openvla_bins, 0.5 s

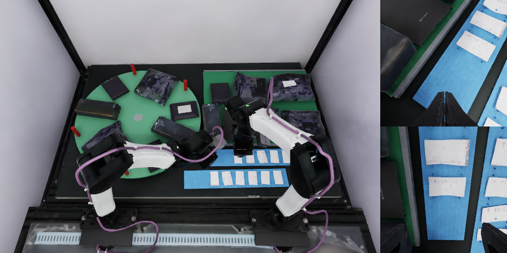R 187 78 958, 2 50 87, 3 87 -50, 67. L 93 103 982, 60 4 80, 53 73 -43, 0. Camera 965, -2 -51 -86

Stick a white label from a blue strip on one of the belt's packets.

128 128 129 129 127 129 192 129 128 129 128 128 128 0
